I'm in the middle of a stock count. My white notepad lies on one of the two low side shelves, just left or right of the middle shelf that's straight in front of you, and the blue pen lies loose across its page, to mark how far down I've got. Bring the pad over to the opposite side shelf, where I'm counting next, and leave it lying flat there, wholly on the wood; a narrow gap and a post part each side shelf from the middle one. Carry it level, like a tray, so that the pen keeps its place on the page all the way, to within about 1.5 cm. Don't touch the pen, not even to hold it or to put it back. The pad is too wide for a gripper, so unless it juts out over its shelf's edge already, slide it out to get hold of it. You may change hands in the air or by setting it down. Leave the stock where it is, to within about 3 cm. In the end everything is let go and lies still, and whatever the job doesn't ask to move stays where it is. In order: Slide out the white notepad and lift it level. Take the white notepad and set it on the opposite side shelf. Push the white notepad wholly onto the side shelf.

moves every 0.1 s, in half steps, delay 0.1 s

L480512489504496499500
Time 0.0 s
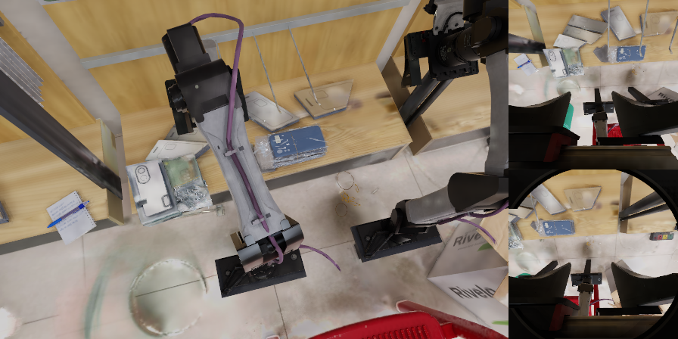C569 R595655365491588547598499521087 L481655338492589546598499521087

L462522480508490501500
L447532470513488500500
L443530469516488501500
L445532470516490501500
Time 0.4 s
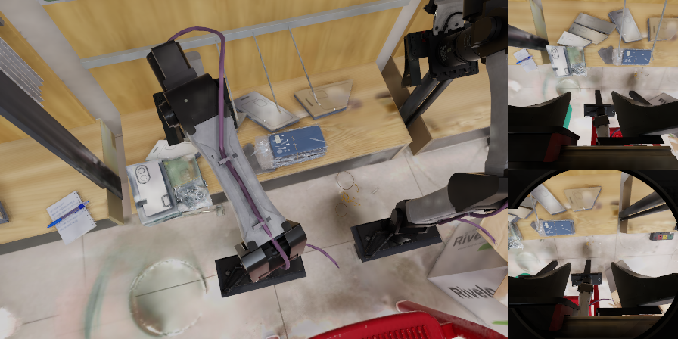C569 R595655365491588547598499521087 L472662334486587548595498531087

L446534472515492499500
L445538474515492499500
L445538476517492499500
L469520486513498500500
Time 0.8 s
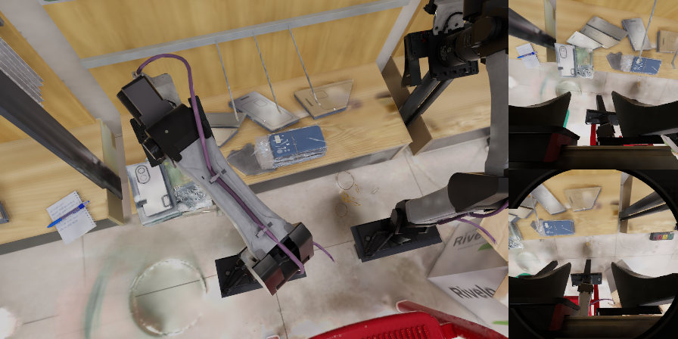C569 R595655365491588547598499521087 L462669329481584551592497539087

L474520490511500497500
L466524493513500498500
L456536486511494497500
L454542485510494495500
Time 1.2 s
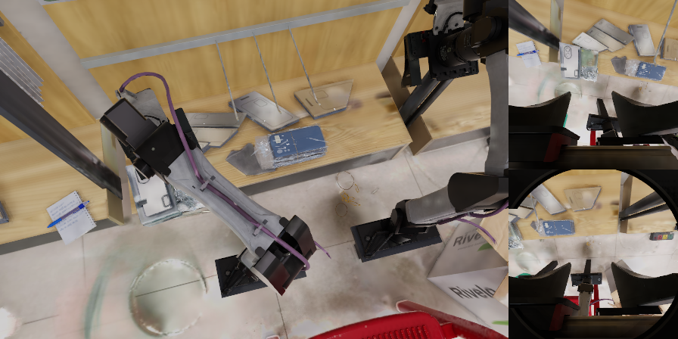C569 R595655365491588547598499521087 L454674326479582553590494544087

L449544483512494495500
L443548482514492496500
L442550479514490496500
L466534489510496495500
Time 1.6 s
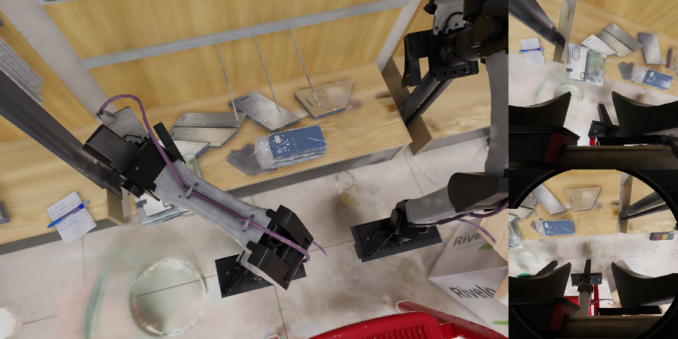C569 R595655365491588547598499521087 L442683321473579556585491552087

L466534489512496495500
L454536487515494499500
L442548479516490497500
L466538487511496493500
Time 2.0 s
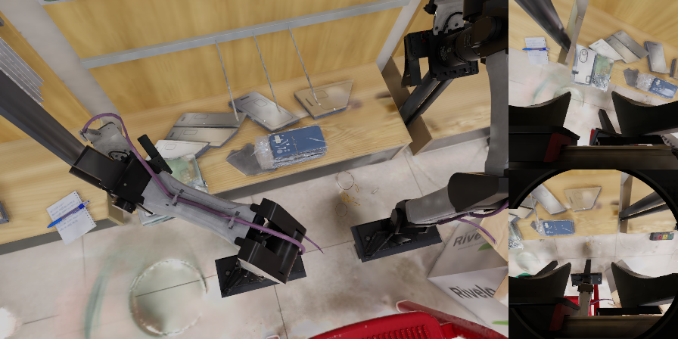C569 R595655365491588547598499521087 L435687318470576558582489557087

L468536490513494494500
L455536490515492499500
L443548480516486497500
L446558478516486490500
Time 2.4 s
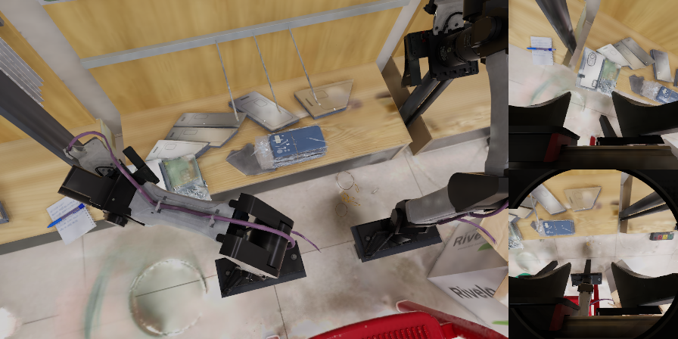C569 R595655365491588547598499521087 L426694315465573559578487562087

L448558479518486491500
L445554480519486493500
L470536490515490492500
L470538490515490492500
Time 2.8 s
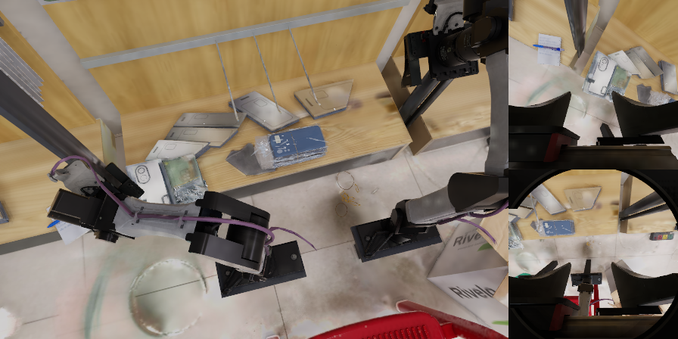C569 R595655365491588547598499521087 L416703310460569560572483568087

L459540489516488495500
L447554481517484493500
L473546487514490490500
L468538490515490492500
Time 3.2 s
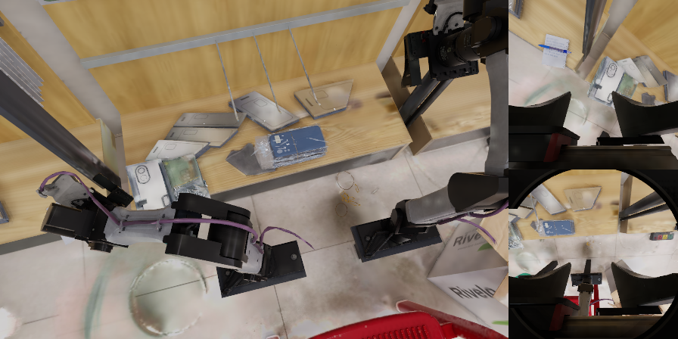C569 R595655365491588547598499521087 L407710307455566560566479572087

L451530490517490499500
L434536483517486499500
L452526487513490498500
L447520489515488500500
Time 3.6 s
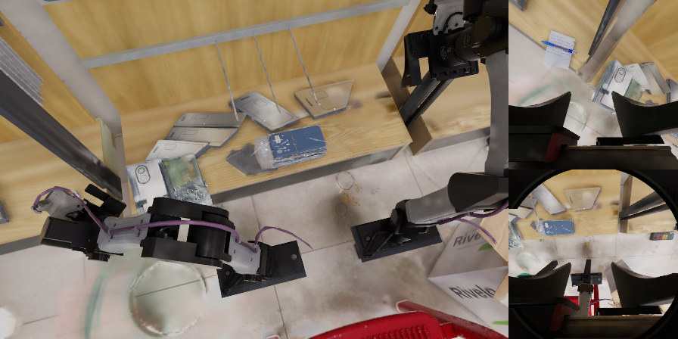C569 R595655365491588547598499521087 L400719304452564560559474576087

L434518489517488506500
L425534484518484502500
L449528488515488499500
L451528488515488499500
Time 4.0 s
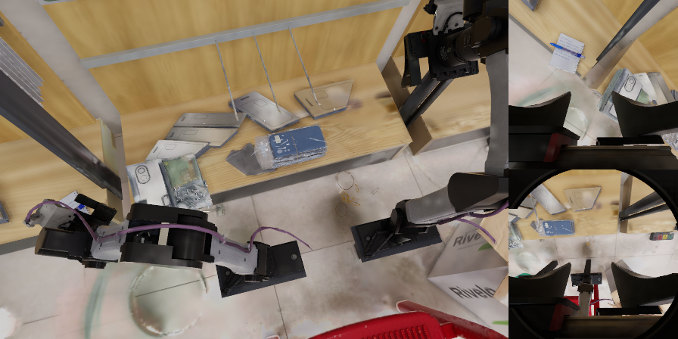C569 R595655365491588547598499521087 L392725302447561559555471579087

L439526489516488503500
L428540481518484502500
L452530487515488499500
L454528487513488498500
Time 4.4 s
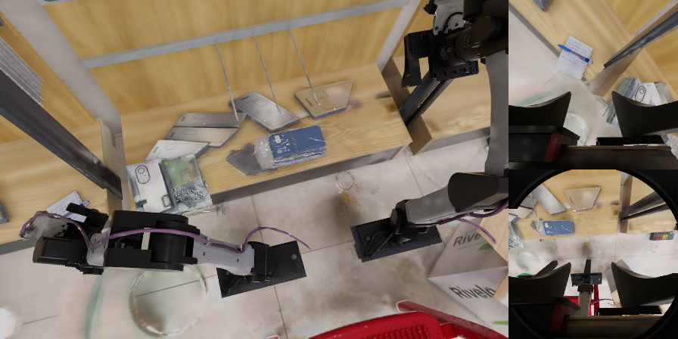C569 R595655365491588547598499521087 L384733299442557558549467581087

L445518489514490502500
L439522487513488504500
L452526485512488502500
L461518490510490501500
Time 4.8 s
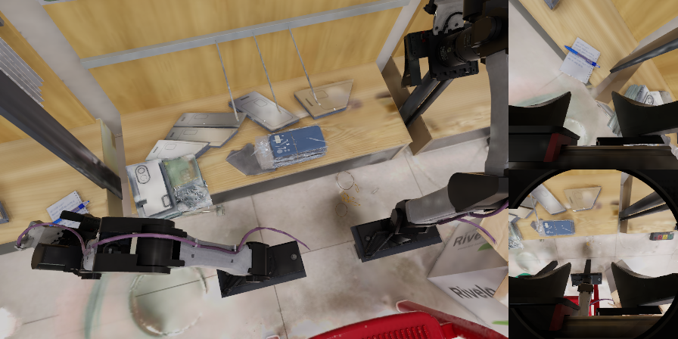C569 R595655365491588547598499521087 L377739297438554557543463582087

L463510492508492502500
L463504490507494504500
L463504490505494504500
L468506490506494502500
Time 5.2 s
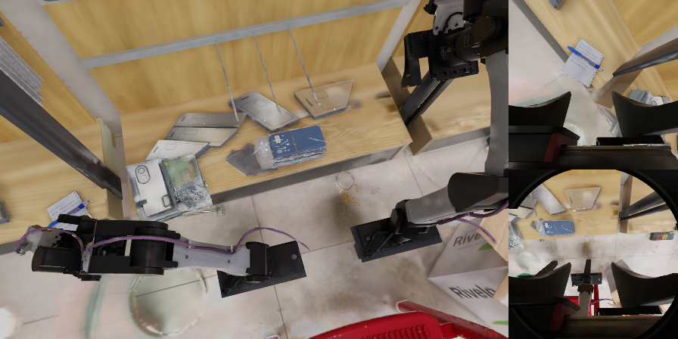C569 R595655365491588547598499521087 L374742297437553556540460582087

L470506490505494504500
L470504490505494504500
L470506490505494504500
L472502489505496504500
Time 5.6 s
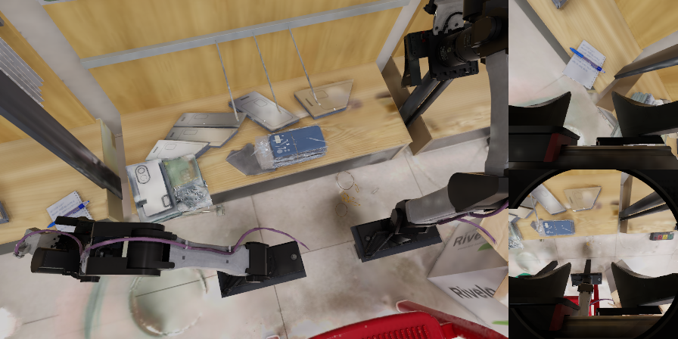C569 R595655365491588547598499521087 L372743296436552556539459582087

L476498490503496503500
L480496491
L481494494
L483496494
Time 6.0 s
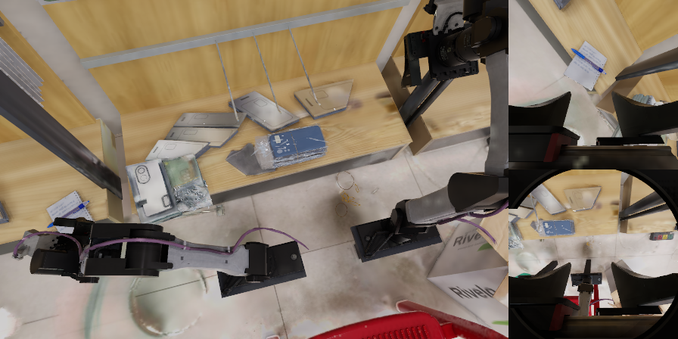C569 R595655365491588547598499521087 L371744296435552556538458582087

L483496494
L483496493
L483496493
L483496494
L483496494
L483496493
L483496493
L483496494
L483496494
L482504490510496503500
L481512488518492502500
L483520486530488497500
L489524488538486491500
L492524491545484489500
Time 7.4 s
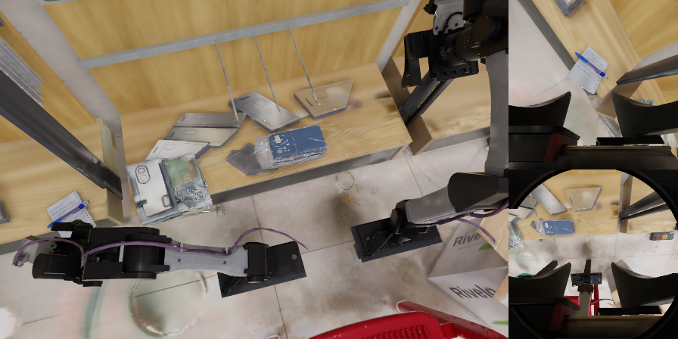C569 R595655365491588547598499521087 L369746294431546556535453581087

L494522494548484488500
L489518494550484489500
L485512493551484491500
L482514490549482491500
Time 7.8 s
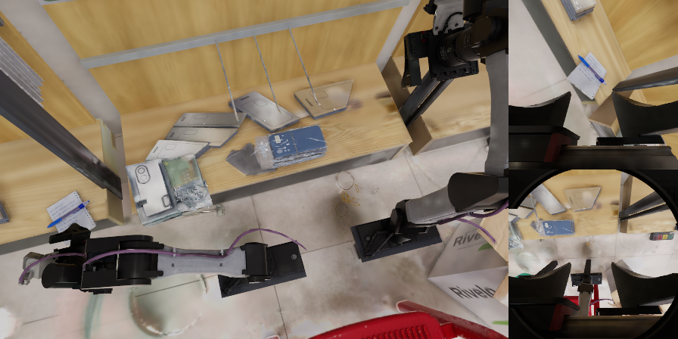C569 R595655365491588547598499521087 L366749292425534557527437573087

L481516488550480489500
L483520488550480487500
L487524489550480487500
L487528487550480487500
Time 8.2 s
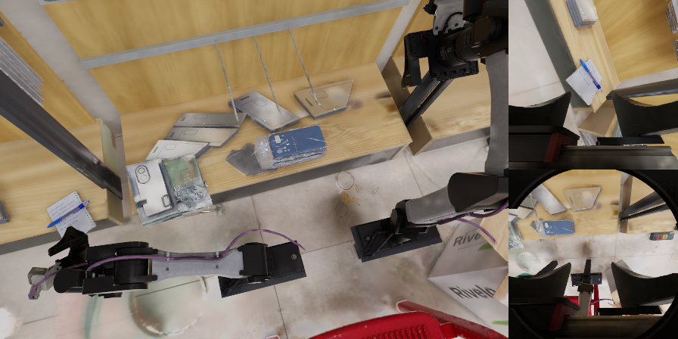C569 R595655365491588547598499521087 L364752291420522556519421558087

L485528487550478489500
L486530498550480489500
L487530508550482487500
L487534508550482487500
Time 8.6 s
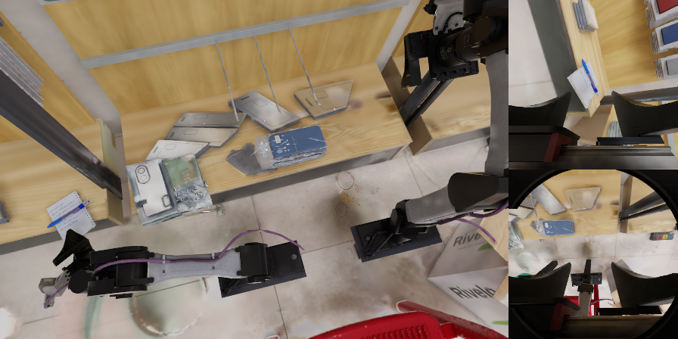C569 R595655365491588547598499521087 L363756291416512552512409540087

L484534505550480489500
L486534506547480490500
L486530504543482491500
L487522500536484493500
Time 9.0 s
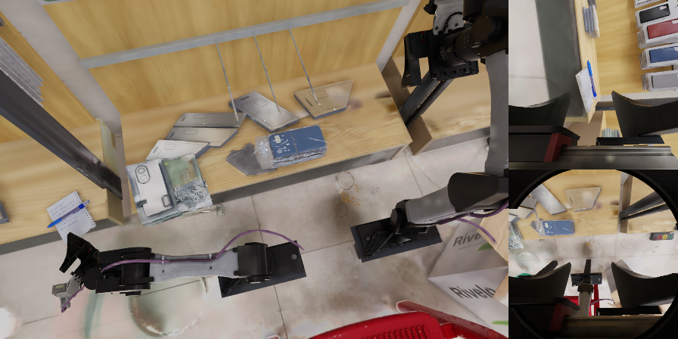C569 R595655365491588547598499521087 L362763292411505546504402519087

L486514498531486495500
L488510498526488498500
L489510501521490499500
L493508502515494500500
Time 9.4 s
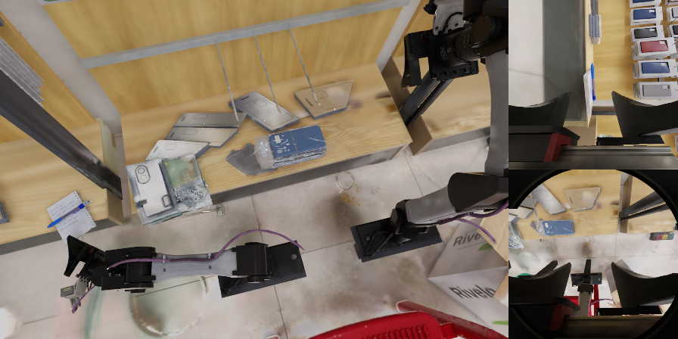C569 R595655365491588547598499521087 L361766292408502540500400503087

L495504503510496501500
L497500495506496502500
L499502491502496501500
L499504489501496498500
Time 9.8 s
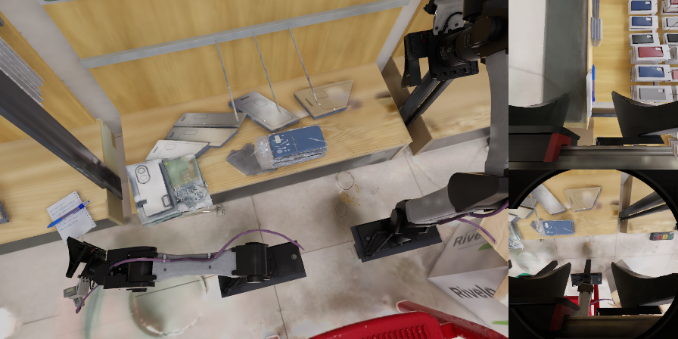C569 R595655365491588547598499521087 L361767292408501538499400500087

L501504492
L501504496
L501504498
hold
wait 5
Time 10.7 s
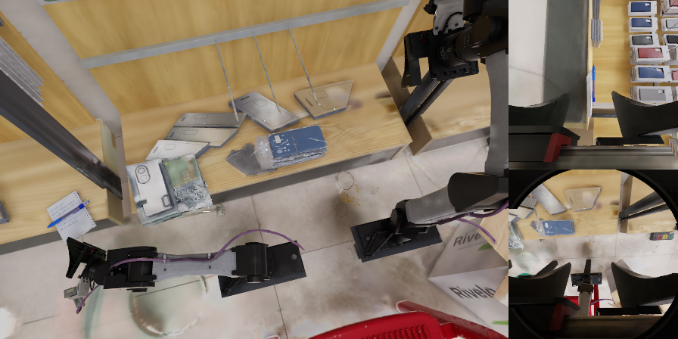C569 R595655365491588547598499521087 L361767291407501537498400500087

L493506510501500498463
L483510522501500498463
L475508526500500500479
L473500533
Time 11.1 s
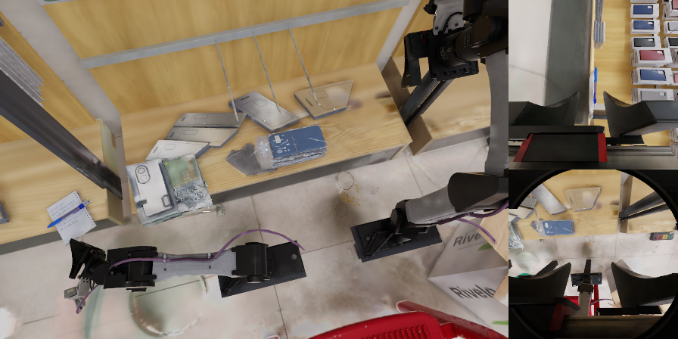C569 R595655365491588547598499521087 L359768292407503536496400500051

L478500531
L485502520
L487502515
L487502515
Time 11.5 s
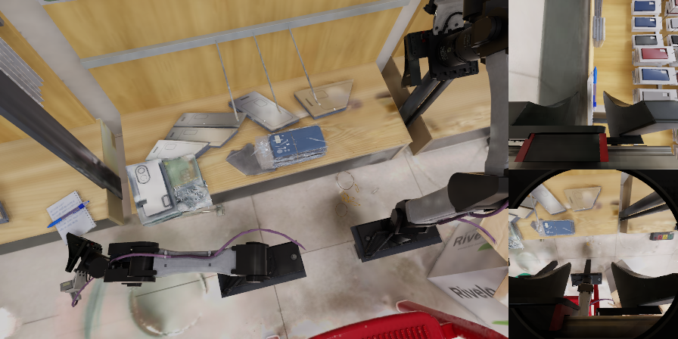C569 R595655365491588547598499521087 L356768296407503537497400500050

L486502518
L487500521
L488500519
L491502514
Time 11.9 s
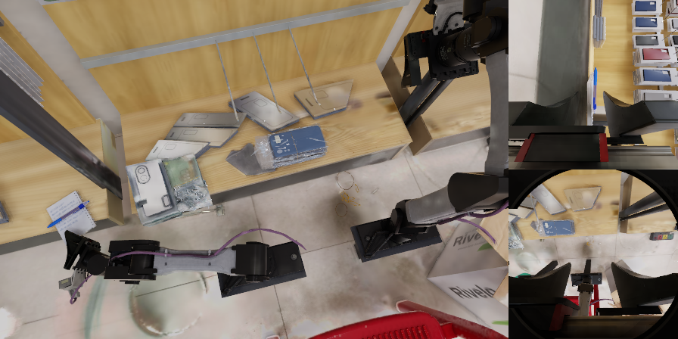C569 R595655365491588547598499521087 L355768298407503537497400500050

L493502508
L496504505
L496504505
L496502507
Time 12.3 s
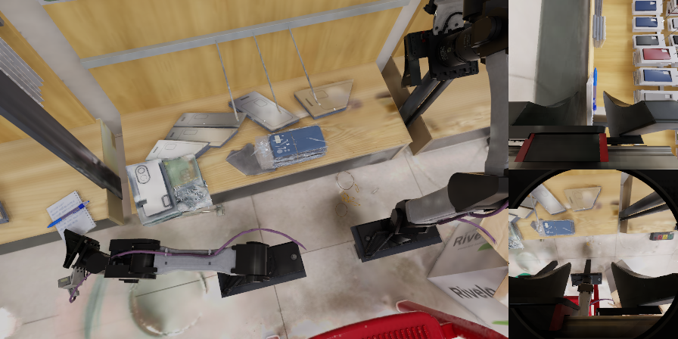C569 R595655365491588547598499521087 L354768298407503536497400500050

L496502507
L496502507
L498502508
L498502508
L498502508
L498502508
L498502506
L498502508
L498502506
L498500506501502503484
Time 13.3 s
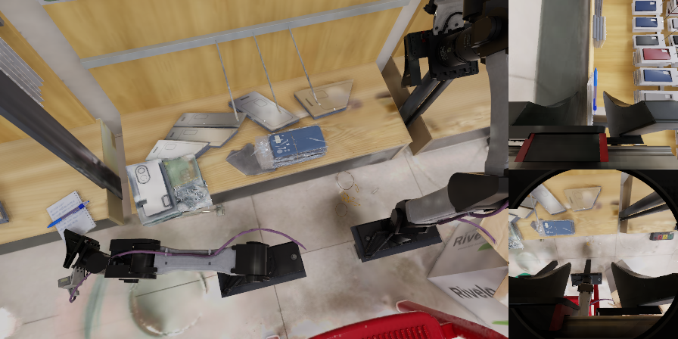C569 R595655365491588547598499521087 L354768299407503536497400500050

L498500506501502503484
L498500506499500502474
L499500504499500502482
L498498506499502502486
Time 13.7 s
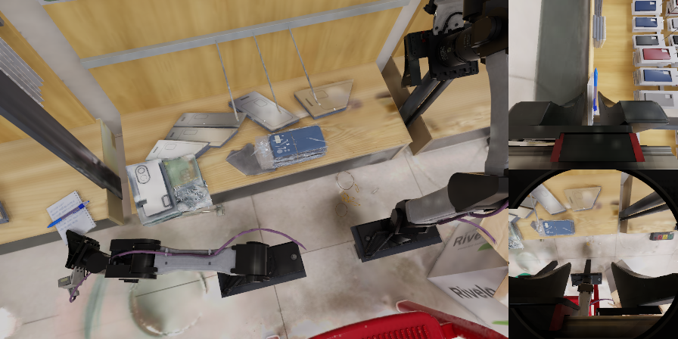C569 R595655365491588547598499521087 L354768299407502536497400500022

L501498504499502502495
L501498504499502502495
L501498504
L501496504
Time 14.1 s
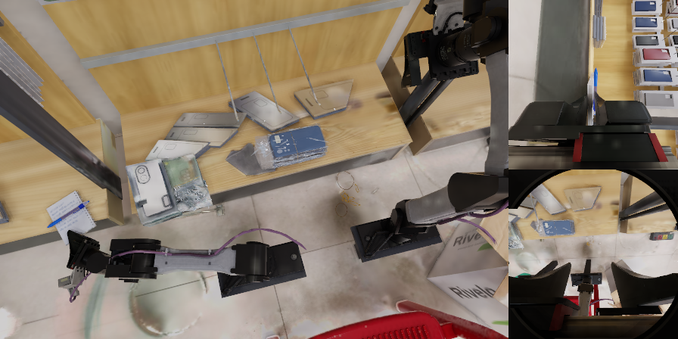C569 R595655365491588547598499521087 L354768299407502536497400500012

L499496504
L499496504
L499496504
L501496504499502502489
L501496504499502502489
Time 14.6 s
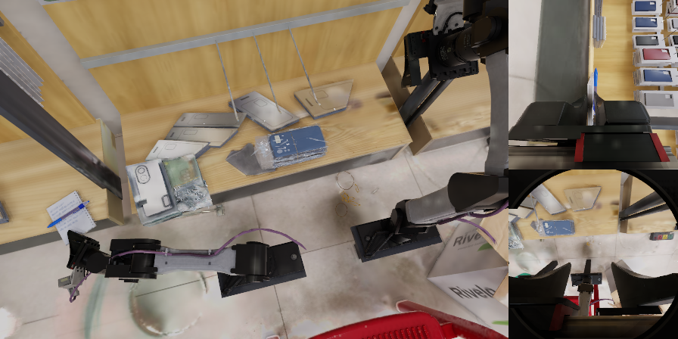C569 R595655365491588547598499521087 L354768299407502536497400500010

L501496504499502502491
L501496504499502502491
L501496504499502502491
L501496504
L499496504
L499496504
L499496504
L499496504
L499496504
L499496504
L499496502
L499496502
L499496502
L492470491501498504491
L483442480499496508491
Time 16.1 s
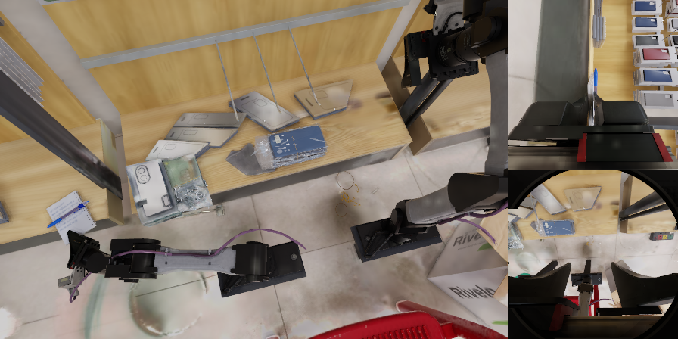C569 R595655365491588547598499521087 L354768299407502536498400500009

L481434475499494508491
L479414472499494508491
L479394474501492509491
R499500497501502504500 L480370470501492511491
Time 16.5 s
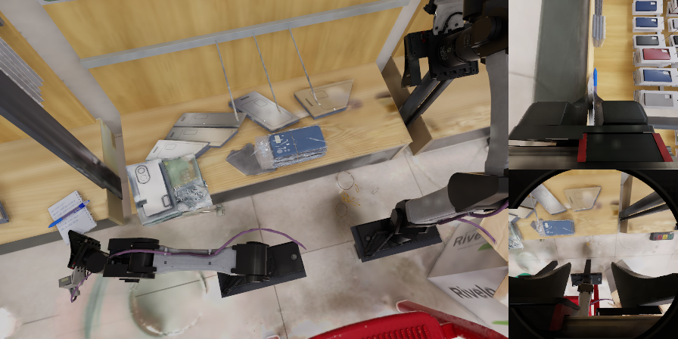C569 R595655365491588547598499521087 L355766299407505536495400500009

R497500495501502509500 L479354466500492513491
R496500494501502511500 L480368464500492515491
R492498493502502513500 L490374465500494513491
R489496494501502515500 L504382468501496509491
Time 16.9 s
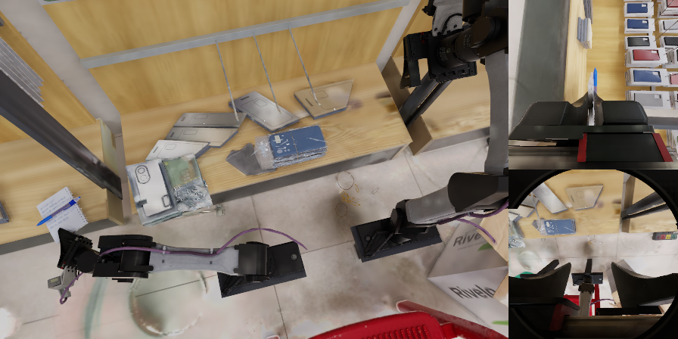C569 R595656365489588546598502521087 L355752297406503535497400500009

R489496494503502518500 L509384471500500506491
R487494494501504521500 L511372472501500509491
R485496493501504523500 L517366472501500511491
R483494493503502524500 L523370474501502509491
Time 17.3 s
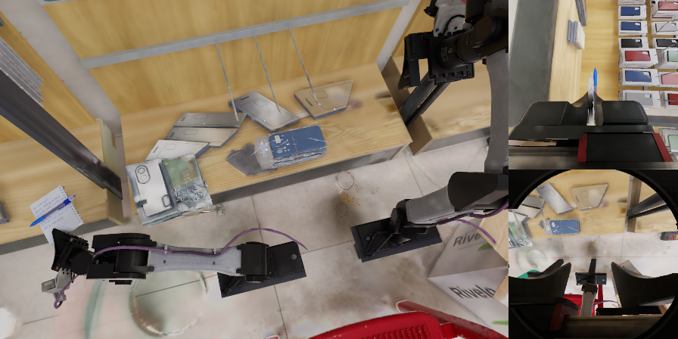C569 R594657364483588545598509520087 L358740295406504534496400500009

R482496492503502524500 L531378476499504508491
R482492492503502524500 L539384477500504506491
R482490492503502524500 L543388478500504506491
R481490494502502526500 L548392480500504506491
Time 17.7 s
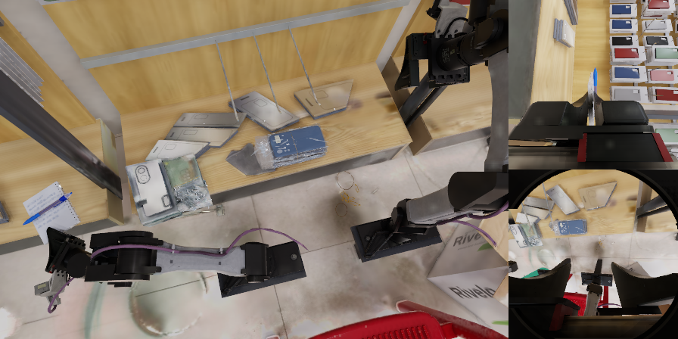C569 R592658364473586543596520518087 L365724292406503535497400500009

R479492493502502526500 L554396482500504506491
R479492493502502526500 L558402483500504506491
R480492491502502526500 L561406488500506506491
R482490492504502527500 L564410491501508504491
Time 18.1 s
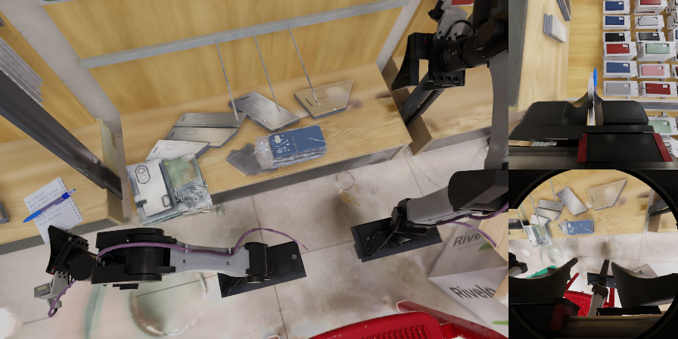C569 R590659364466584541594530517087 L373713291407502537498400500009

R482488492505502525500 L565412494501510504491
R480488491505502525500 L570414497500510506491
R480488491502502526500 L573418502500512506491
R480490491502502526500 L574424505501514504491
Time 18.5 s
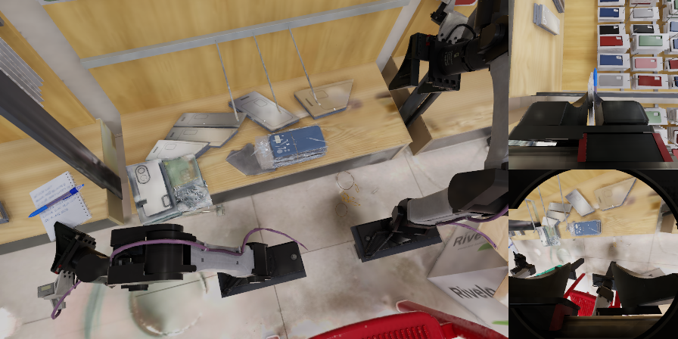C569 R588660363458581541590540516087 L383702292409502541498400500009

R481490494502502526500 L577428510501516504491
R480488491502500526500 L580430511501516504491
R480488491502500526500 L581434516501518504491
R479488493505502525500 L581438518501520504491
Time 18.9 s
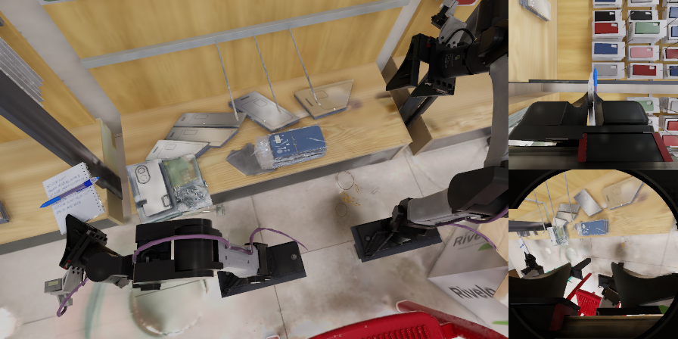C569 R586661363449577540586549514087 L394693294412501548499400500009

R480488491505502525500 L582444520501522503491
R480486489502502526500 L585448523499524502491
R482486490502502526500 L586450528501526503491
R481486494503502524500 L586452532501528504491
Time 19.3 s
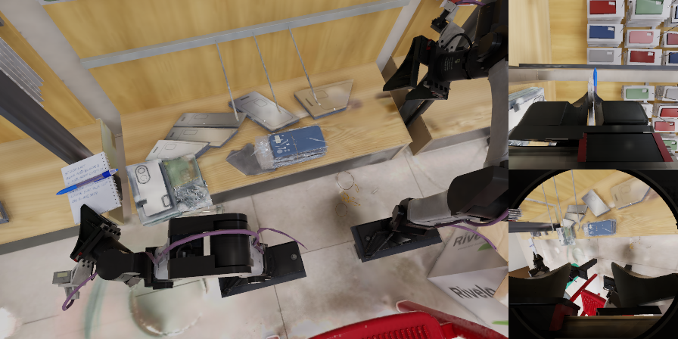C569 R584662362442572539580558512087 L406685299418501557498400500009

R482486492503502524500 L587458536501530504491
R483484493504500520500 L570470531499524502491
R486484491503500522500 L572470530499526502491
R483484493503502522500 L581470530500528500491
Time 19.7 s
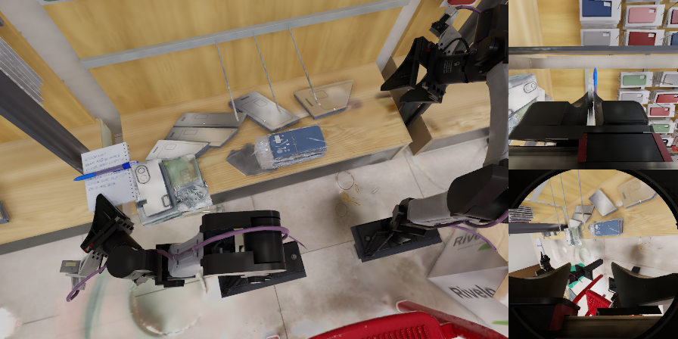C569 R581662362435566539574566511087 L418679303426501567499400500009

R483486493503502524500 L590466533501532503491
R482486490502502526493 L595464537501534504491
R482486490502502526493 L597472539500536500491
R480486489502502526500 L597476538500536500491
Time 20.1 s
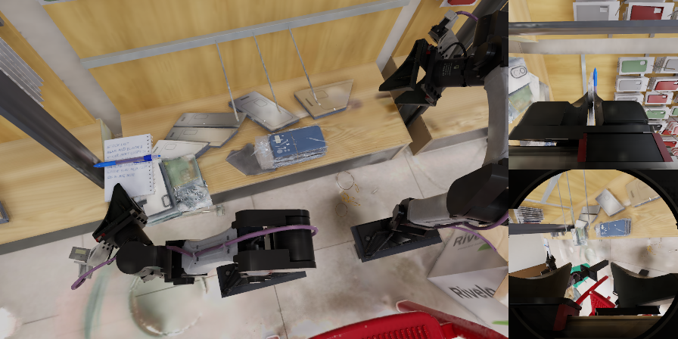C569 R580663362430561538568572509082 L429674308435500576500400500009

R480484489502502526500 L595478537499538502491
R480484489502502528500 L597482539499538502491
R482482490502502526500 L591488538500536500491
R481484488502500528493 L590490540500536500491
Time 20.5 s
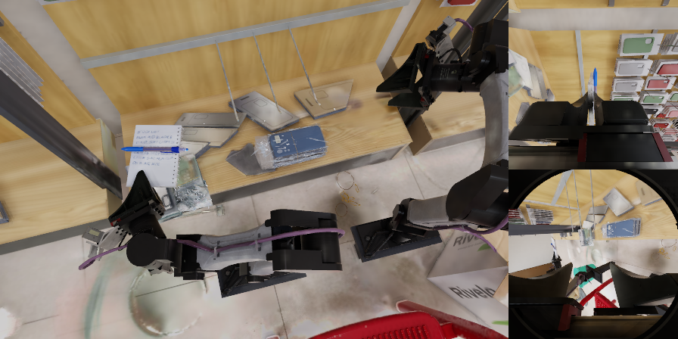C569 R577664361425554539560579508081 L442669314450500587500400500009

R479482487502500528493 L590492540500538500491
R481482488500500525500 L579496534500534500491
R478482484500500527500 L579496534501534498491
R472484483499498529500 L583498537501536498491
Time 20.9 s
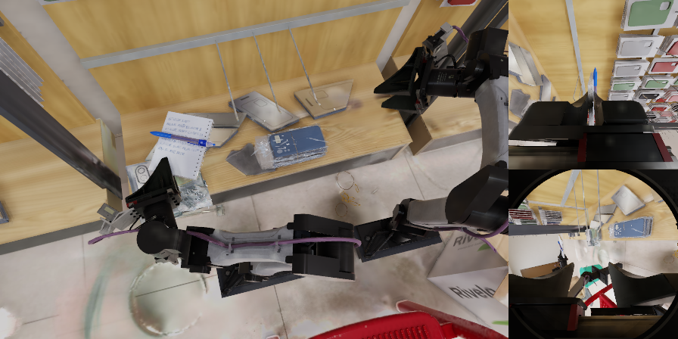C569 R575665361420546538552585507074 L455667321467499594501400500009

R473482481498498527500 L572500530501532498491
R473482481497498528492 L570492531501532498491
R473482481497498528492 L571488535501534498491
R473482479496496526500 L564484531500530500491
